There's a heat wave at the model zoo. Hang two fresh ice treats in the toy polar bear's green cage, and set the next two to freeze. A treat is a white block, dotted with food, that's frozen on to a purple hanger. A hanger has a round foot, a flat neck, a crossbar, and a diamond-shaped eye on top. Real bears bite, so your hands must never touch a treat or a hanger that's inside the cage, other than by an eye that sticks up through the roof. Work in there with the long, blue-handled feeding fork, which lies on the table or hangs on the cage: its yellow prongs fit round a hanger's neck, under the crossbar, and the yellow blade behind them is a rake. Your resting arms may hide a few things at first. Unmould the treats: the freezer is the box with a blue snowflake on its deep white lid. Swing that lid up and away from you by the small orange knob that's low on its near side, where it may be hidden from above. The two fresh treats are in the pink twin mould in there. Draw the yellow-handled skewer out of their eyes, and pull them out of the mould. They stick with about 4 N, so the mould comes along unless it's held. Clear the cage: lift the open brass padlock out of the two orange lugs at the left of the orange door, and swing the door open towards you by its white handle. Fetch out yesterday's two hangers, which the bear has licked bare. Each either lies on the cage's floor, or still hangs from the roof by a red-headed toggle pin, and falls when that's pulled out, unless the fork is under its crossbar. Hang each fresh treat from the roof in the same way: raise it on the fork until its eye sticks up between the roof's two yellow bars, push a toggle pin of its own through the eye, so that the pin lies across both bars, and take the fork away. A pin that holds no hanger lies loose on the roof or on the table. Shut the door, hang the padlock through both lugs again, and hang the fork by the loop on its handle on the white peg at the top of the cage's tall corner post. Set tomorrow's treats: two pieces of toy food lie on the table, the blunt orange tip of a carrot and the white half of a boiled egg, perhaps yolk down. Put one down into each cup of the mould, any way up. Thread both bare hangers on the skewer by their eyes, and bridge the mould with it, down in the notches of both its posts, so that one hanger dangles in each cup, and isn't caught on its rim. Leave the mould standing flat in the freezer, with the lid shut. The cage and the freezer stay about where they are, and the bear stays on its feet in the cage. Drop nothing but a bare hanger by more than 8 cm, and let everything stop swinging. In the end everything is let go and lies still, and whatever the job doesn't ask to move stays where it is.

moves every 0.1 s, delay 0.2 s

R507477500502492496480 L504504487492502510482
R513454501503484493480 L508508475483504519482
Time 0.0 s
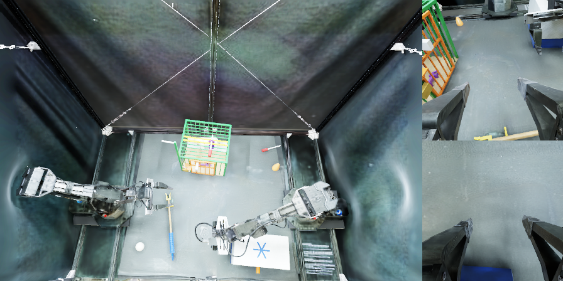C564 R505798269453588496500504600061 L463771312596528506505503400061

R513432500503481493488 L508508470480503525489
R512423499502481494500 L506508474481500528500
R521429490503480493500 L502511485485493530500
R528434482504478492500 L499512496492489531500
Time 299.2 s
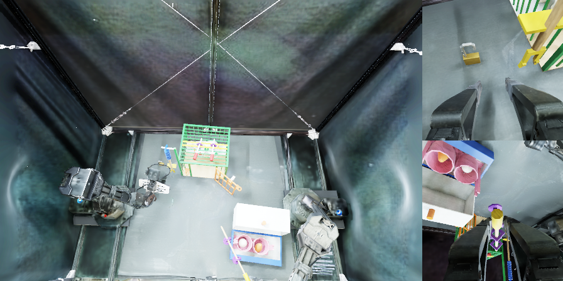C564 R536741233481591536411499454013 L442800348522556580597499475030

L484508511504496503500
L485508510504496503500
L485508511504496503500
L485507509504497504500
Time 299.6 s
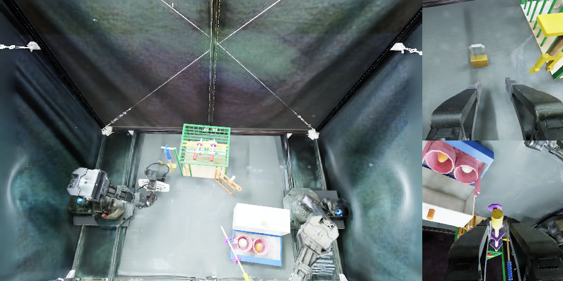C564 R536741233481591536411499454013 L440802351517553583598498481030

L487505507503499504500
L489504505502500505500
L489504504502500505500
L489504504501500505500
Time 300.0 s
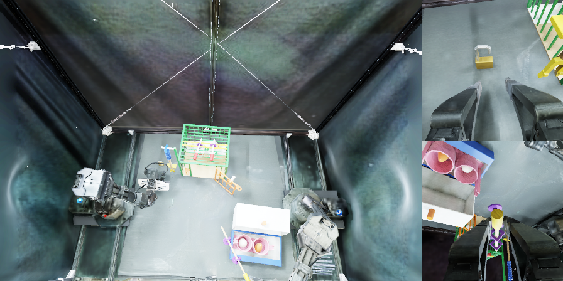C564 R536741233481591536411499454013 L438803353515551585599497485030

L490504503501500504500
L492502503501500503500
L495502501
L496501501
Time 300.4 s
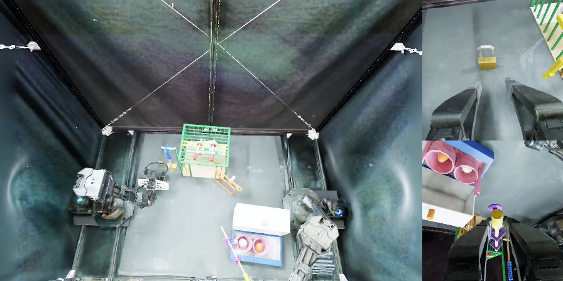C564 R536741233481591536411499454013 L437803353513550585599499485030

L498501501
hold
hold
hold
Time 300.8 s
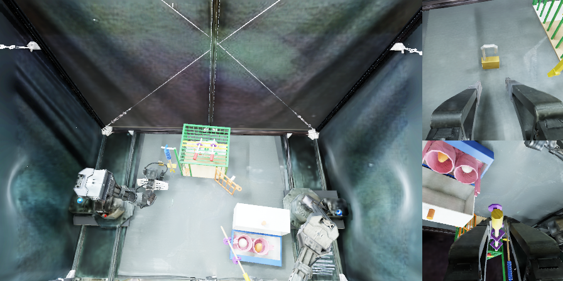C564 R536741233481591536411499454013 L436804354513550586599501485030

hold
R513507501500495500490 L499500501500500500514
R526515503500489500490 L497500502500499500514
R523509501499490501490 L497500502500498500508
R526509501499489501490 L498504511
R529514504500488500490 L498508519
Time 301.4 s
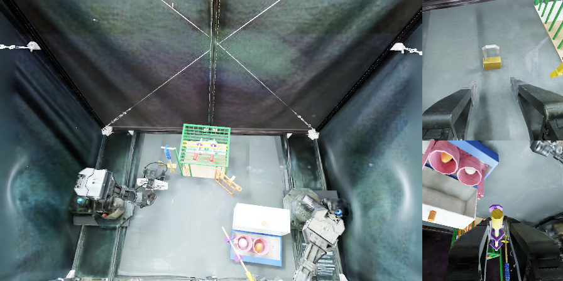C564 R541745234479591536414500448013 L436804354512550586599501485043

R522510503499490501490 L498507517
R525511502499489501490 L501508514
R529515504500488501490 L504509513500501499500
R522512503500490501490 L502507510
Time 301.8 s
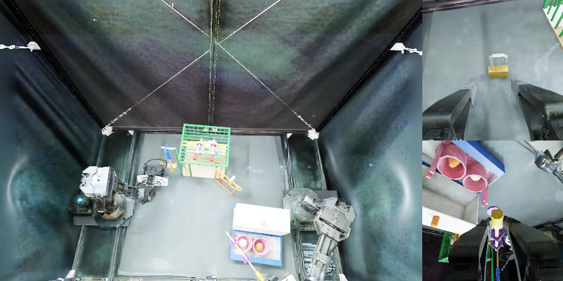C564 R550749235474591532422500437013 L435806360510550586599502487044

R524513502500489501490 L506506508500502499500
R528517504501488501490 L510507508500503499500
R522513502500490501490 L509506506
R524514502500489501490 L508502504
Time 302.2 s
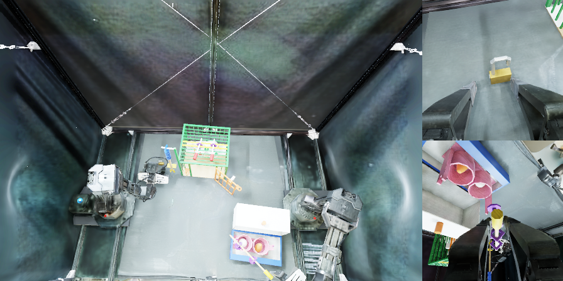C564 R559754236470591528431500427013 L435809363512550586599502485044

R527517504501488501490 L506500501
R521513502501490500490 L506500500
R523515503501489500490 L505500500
R526519508501487501490 L505500500
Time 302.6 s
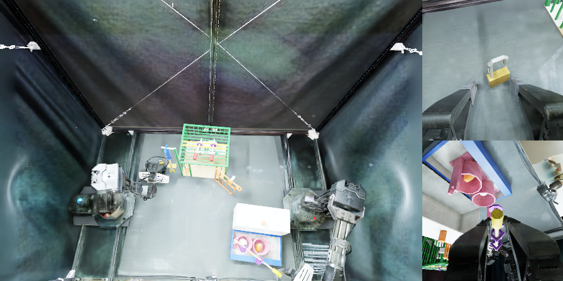C564 R568758237465591524442499418013 L435810364512549586599502484044

R521515506501489501490 L504500500
R516515514501487501490 L503500500
R511517525501485501490
R508517532501484501490
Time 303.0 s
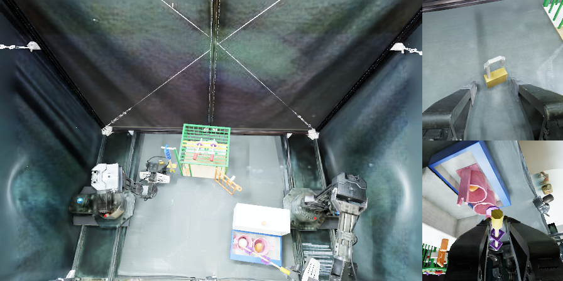C564 R577763239462591518454499411013 L436810364513549586599501484044

R506515529501486501490
R502514525502489501490
R500510515502493500490
R500509513502494500490
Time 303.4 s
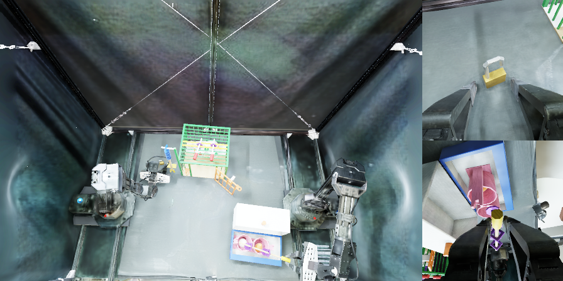C564 R580767249458590511470497405013 L437810364513549586599501484044

R499509513502495500490
R499509513502495500490
R499509511503496500490
R499508510503497500490
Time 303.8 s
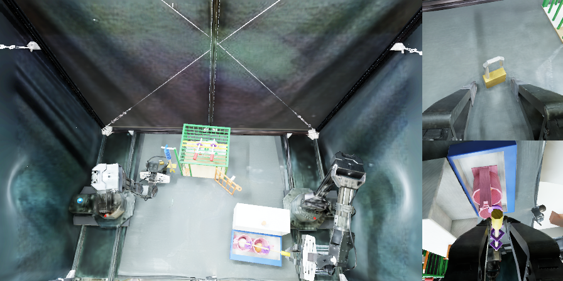C564 R581769254457590506478497403013 L437810364513549586599501484044

R498508509503497501490
R498507509502497501490
R498508509502497500490
R498507506503498500490
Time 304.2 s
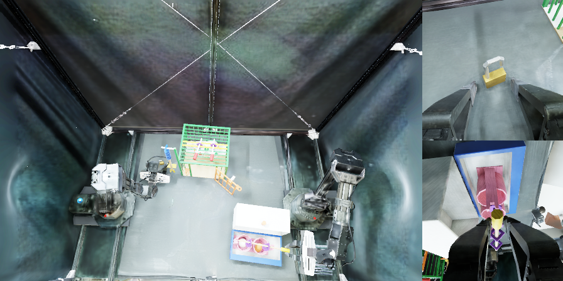C564 R581770257457590505482496402013 L437810364513549586599501484044

R497506504503499500490
R497505502503500500490
R498505502
R498505501503500500490
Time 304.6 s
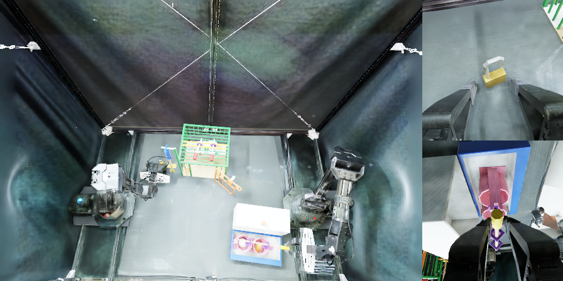C564 R581771259456590503485496401013 L437810364513549586599501484044

R498505501
R498504501
R499503501
hold
hold
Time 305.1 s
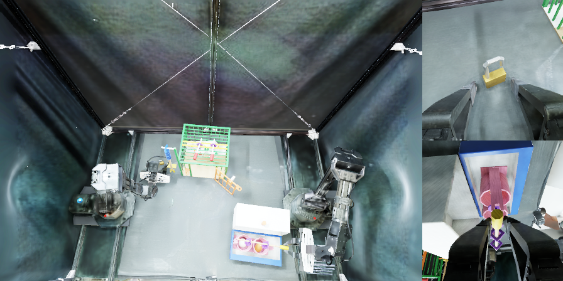C564 R581771259456590505484498401013 L437810364513549586599501484044

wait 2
R496505499
R493509498
R494508499
R497508499
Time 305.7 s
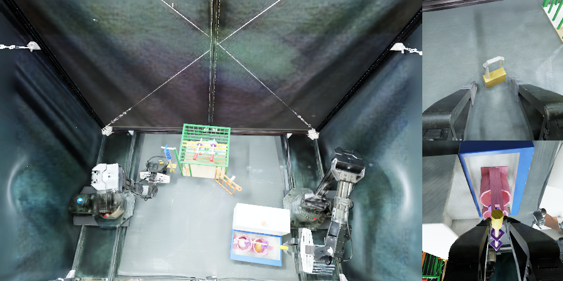C564 R580773259456590506485499401013 L437810364513549586599501484044

R499509499
R499509499
R499506499
R500506500
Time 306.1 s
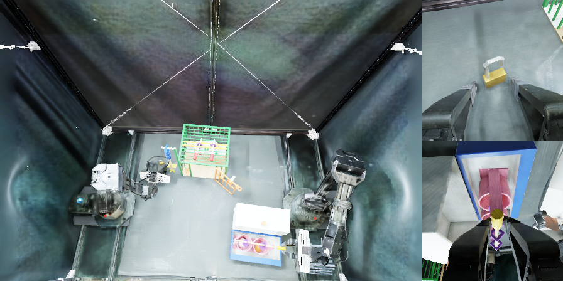C564 R579776259456590506485499401013 L437810364513549586599501484044

R500507500
R501508499
R501506499
R500503499
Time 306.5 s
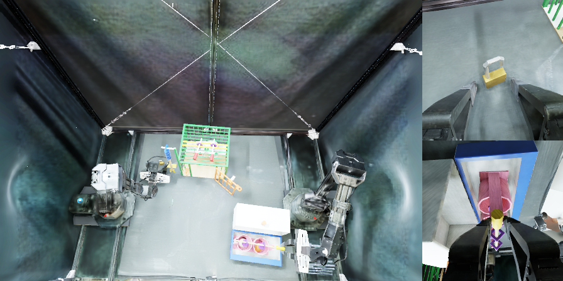C564 R578778259456590506485499401013 L437810364513549586599501484044

hold
hold
hold
R501502500499502501490
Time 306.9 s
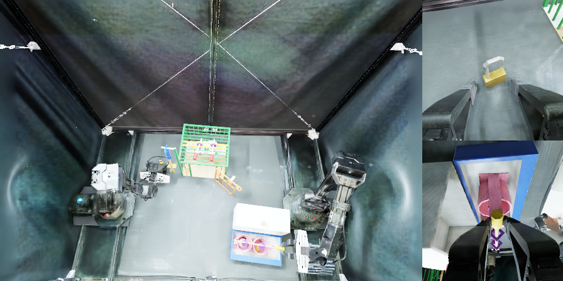C564 R578779259456590506485499401013 L437810364513549586599501484044

R501504500
R501506500499501499490
R501507500499501498490
R501508500499500497490
R502508499499500497490
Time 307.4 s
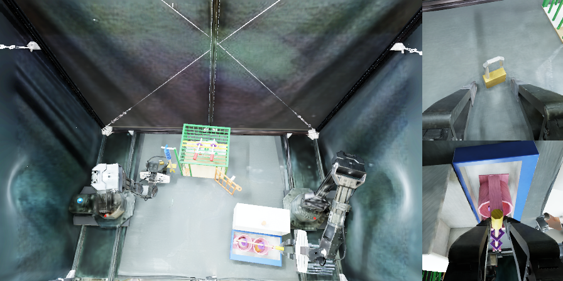C564 R578781259456590506483498401013 L437810364513549586599501485044

R502506500
R502504500
R502502500
R502502500
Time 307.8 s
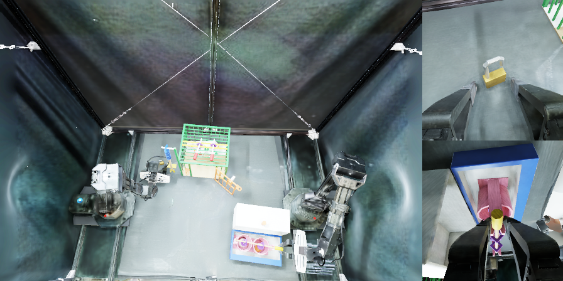C564 R578783259457590505483497402013 L437810364513549586599501485044

R502502500
R502502500
R502502500
R502501500
R502501500
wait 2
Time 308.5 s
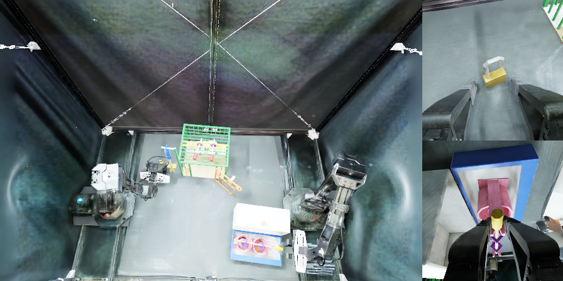C564 R578783259458591505483497401013 L437810364513549586599501485044

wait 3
R502501500
R503501500
R503500500
R503500500
R503501499
R503501499
R503500499
R502500500
hold
hold
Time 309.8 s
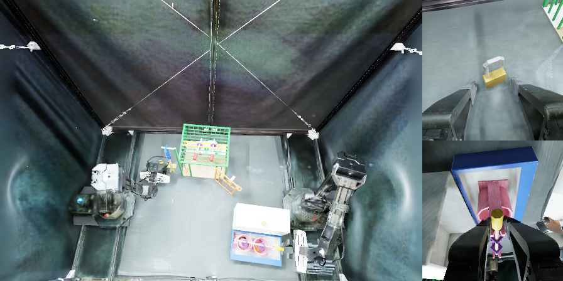C564 R579783259458591505483497401013 L437810364513549586599501485044

hold
R500500500500500500518
R500500500500500500518
R499499499500500500514
R496498499
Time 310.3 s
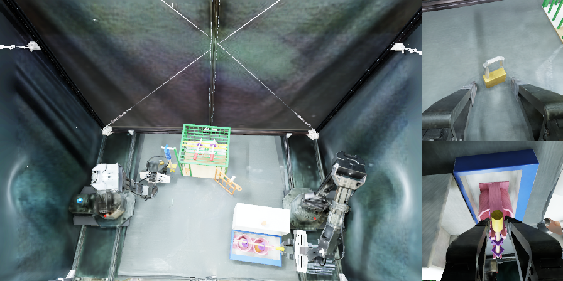C564 R580783259459591505483498401022 L437810364513549586599501485044

R496497499
R497497499
R497498499
R498498499
R498498499
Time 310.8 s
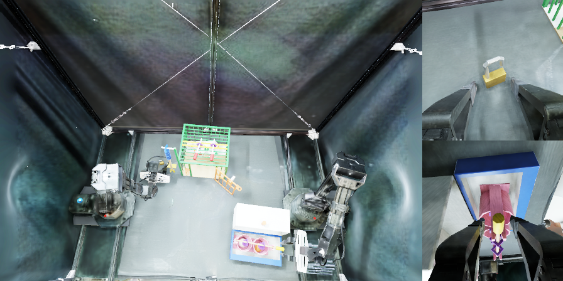C564 R580784259460591505483498401030 L437810364513549586599501485044

R499498499
R499498498
R501486499
R503473499500499499500
R504468501499505497500
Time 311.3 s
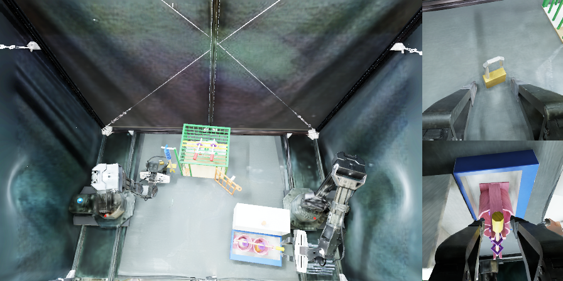C564 R579783259459591505483498402030 L437810364513549586599501485044

R504469503499511495500
R501477505498516493500
R500483505497520492500
R498487506497521492500
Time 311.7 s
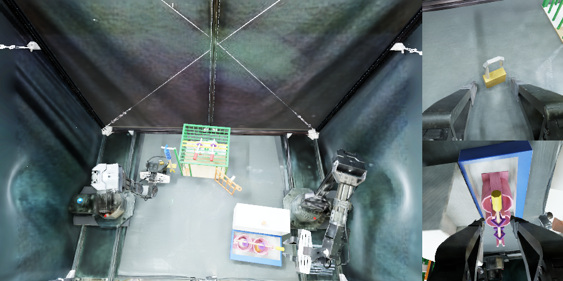C564 R580773259463593508475498403030 L437810364513549586599501485044

R499489506497521492500
R499489505496521493500
R499488504495521493500
R499488505495521493500
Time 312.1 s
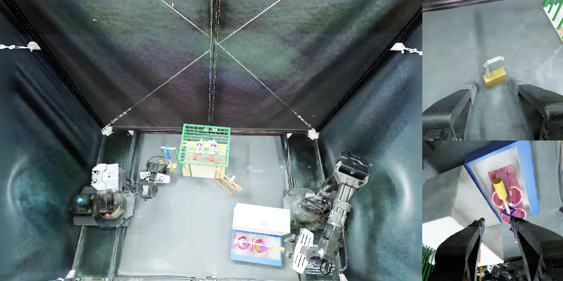C564 R579768261474596512452498412030 L437810364513549586599501485044

R499488505495522494500
R499488504494522494500
R499488504493521494500
R499488504493521494500
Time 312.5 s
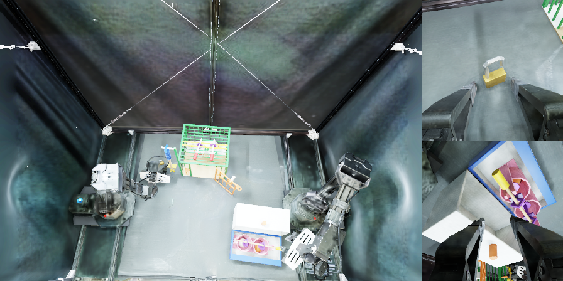C564 R578763263484598512430498428030 L437810364513549586599501485044

R499488504493521495500
R499488504493521495500
R499488504492521495500
R498489505492521495500
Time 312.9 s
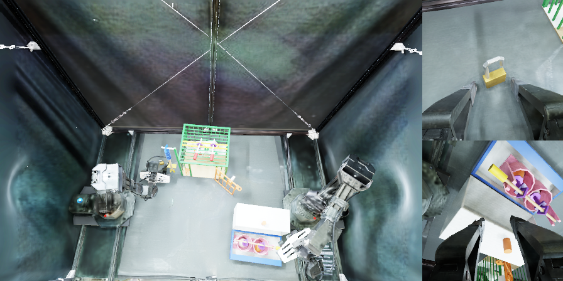C564 R577760265493599508414498449030 L437810364513549586599501485044

R498490506492521496500
R497492506491521497500
R497493507491521498500
R496496508491521498500
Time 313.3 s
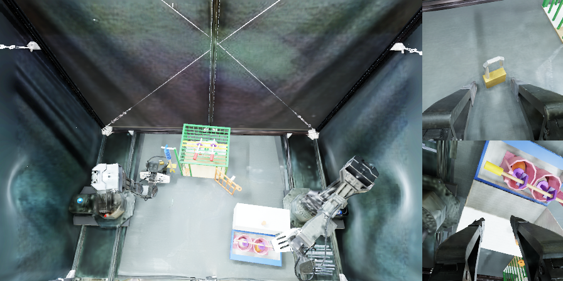C564 R576757268499600502404500473030 L437810364513549586599501485044

R495497508491521499500
R496499509491521500500
R497502509491520500500
R497503510491520500500
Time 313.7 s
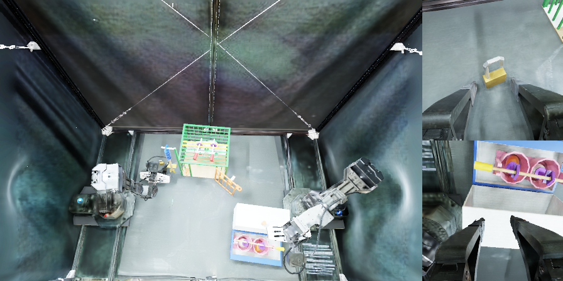C564 R573755271499600492400499499030 L437810364513549586599501485044

R497503510491521500500
R497502509491521500500
R497502509491521501500
R497503509492521502500
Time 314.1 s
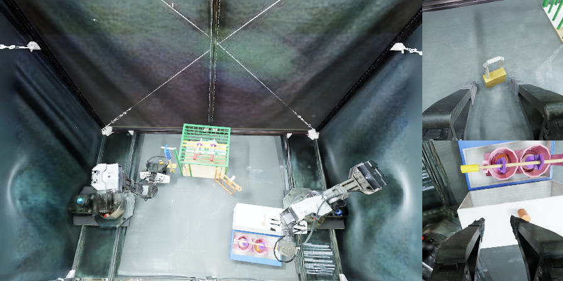C564 R571755275494598483403499525030 L437810364513549586599501485044

R496503508492521502500
R496503508492521502500
R496503509492521503500
R498503505494513502500
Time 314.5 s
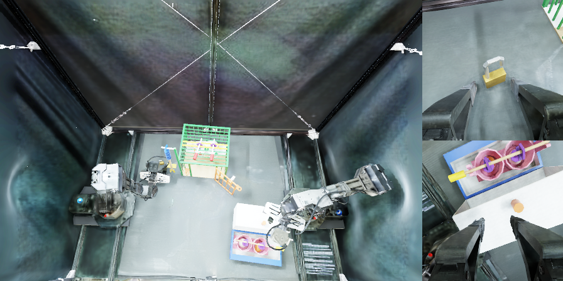C564 R568754279486596477413499549030 L437810364513549586599501485044

R498503504495512502500
R498503503494513501500
R498503504494513501500
R497503504495513502500
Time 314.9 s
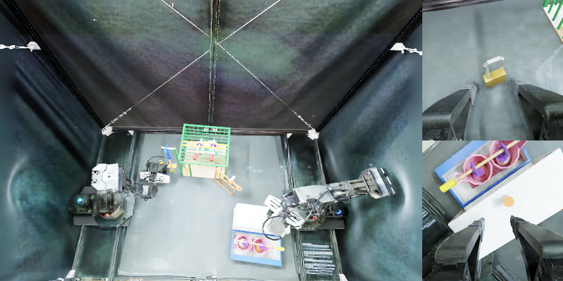C564 R566754282478594475423499564030 L437810364513549586599501485044

R497503504495513502500
R497503504494513502500
R498503503495510501500
R500503500497506500500
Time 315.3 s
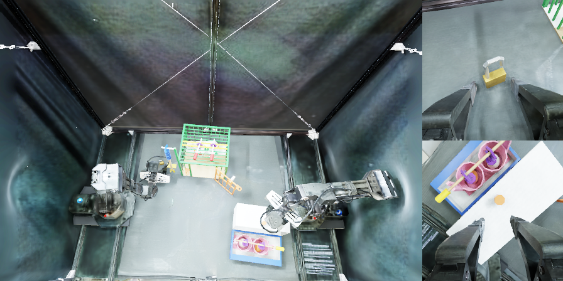C564 R565754285470592474434500575030 L437810364513549586599501485044

R502504497498502499500
R501503497
R501503497
R501504496
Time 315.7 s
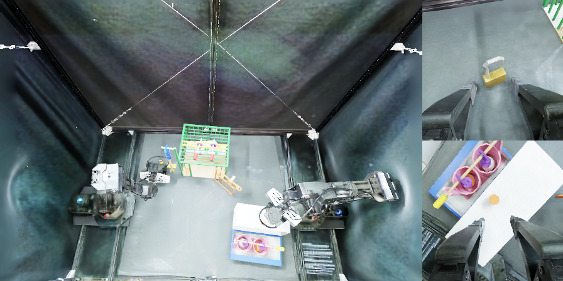C564 R564754286467591475440501580030 L437810364513549586599501485044

R501503497
R501502498
R501501498
hold
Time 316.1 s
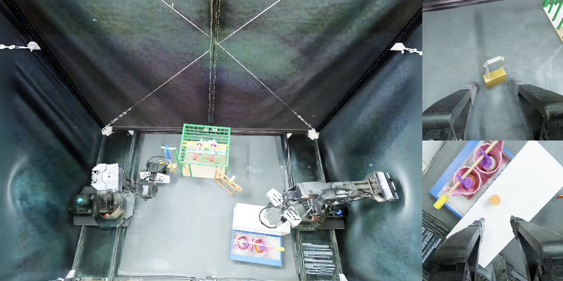C564 R564755285468591474440502580030 L437810364513549586599501485044

hold
hold
hold
R496509495500499500510
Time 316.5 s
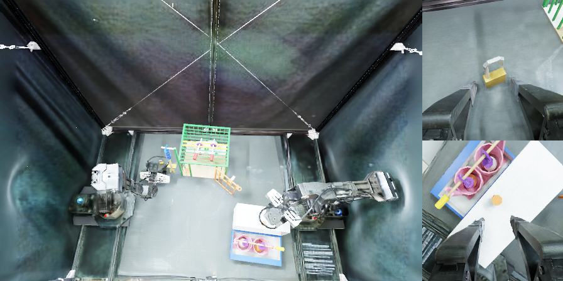C564 R565755285468591474440502580030 L437810364513549586599501485044

R494516491500499501510
R493520490501498500506
R495514494
R495512497
R495511499
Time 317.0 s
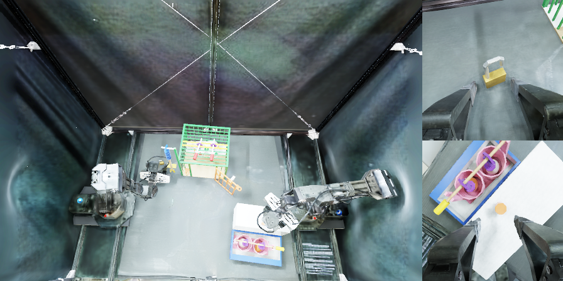C564 R563760282468591473439502579040 L437810364513549586599501485044

R495511499501501500500
R496510499
R496508499
R496508500
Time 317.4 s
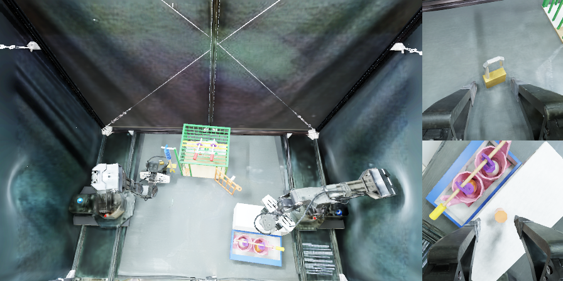C564 R561764281468591473439502579040 L437810364513549586599501485044

R496508500
R496507500501501501500
R498505500
hold
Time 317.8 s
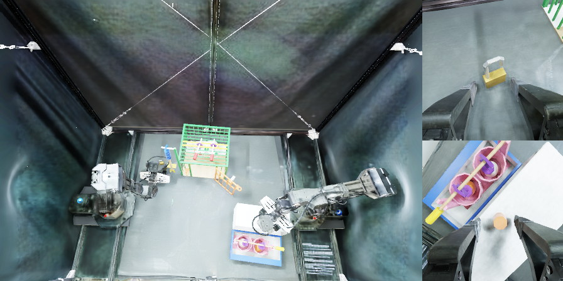C564 R560766281468591474440502580040 L437810364513549586599501485044

hold
hold
hold
hold
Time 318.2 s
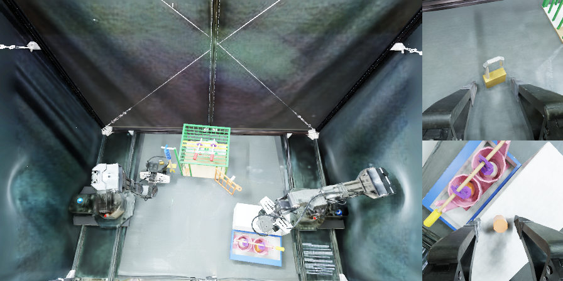C564 R560767281467591474440501580040 L437810364513549586599501485044

hold
hold
R500500500500500499495
R500500500500500499495
R500499500500500500490
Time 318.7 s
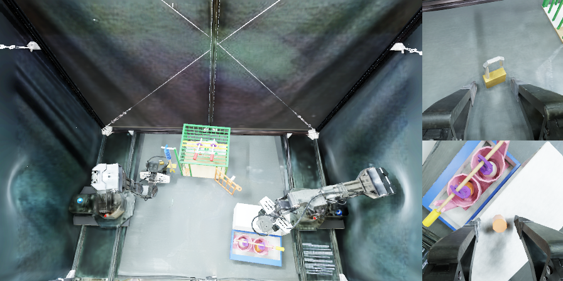C564 R560767281467591475440501580039 L437810364513549586599501485044

R500498500499500500490
R500498500500500500490
R499498500500500501490
R498498500500500501490
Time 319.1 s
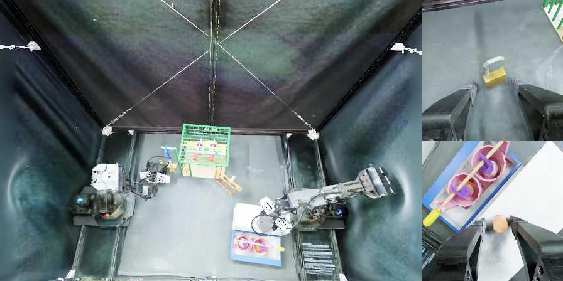C564 R560768281468591475440501580027 L437810364513549586599501485044

R499498500500500501490
R500499500499500500491
R500499499499500500492
R500499499499500500495
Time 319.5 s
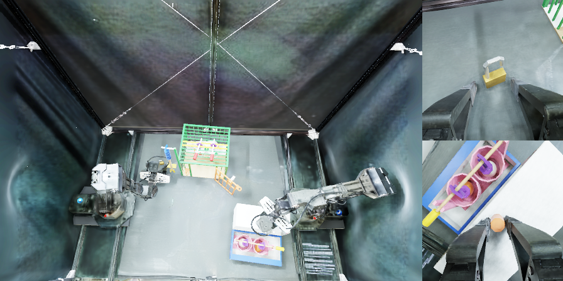C564 R560768281468591475440501580016 L437810364513549586599501485044

R500499499500500500495
R500499499500500500505
hold
R501499496500498500500
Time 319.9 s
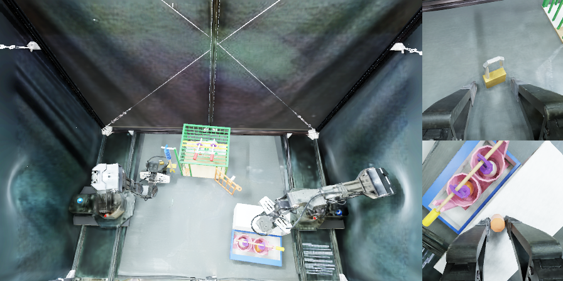C564 R560768281468591475440501580016 L437810364513549586599501485044

R503499492500497500500
R502499478506495504500
R501498465512494508500
R502499466511493508500
R499502466514493509500
R495505467517496510500
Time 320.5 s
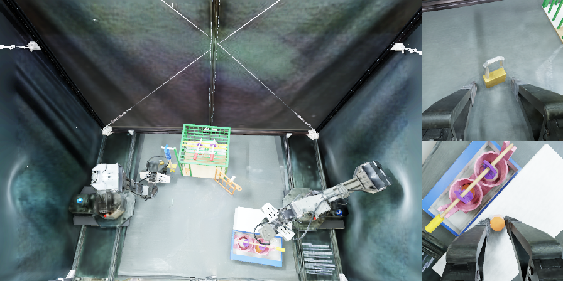C564 R560767274464591481439492578016 L437810364513549586599501485044

R493508463520494512500
R492510463521492512500
R492514464521491511500
R492517465521490511500
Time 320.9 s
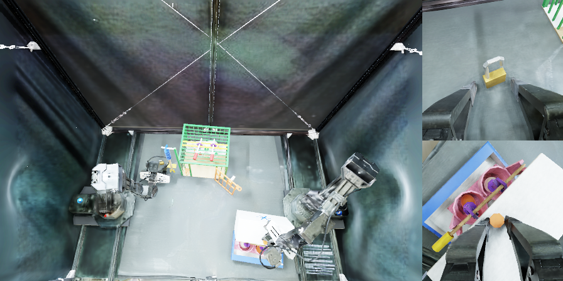C564 R559769263455589498438470572016 L437810364513549586599501485044

R492520467520490510500
R492522468520489509500
R492526471520488508500
R492529473519487507500
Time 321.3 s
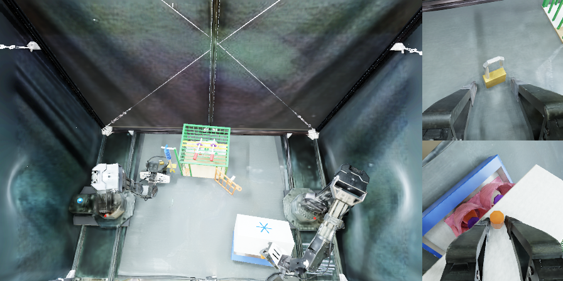C564 R557777252445582515436447555016 L437810364513549586599501485044

R493529478517487506500
R494527483515489505500
R494520487511491504500
R495516491509492503500
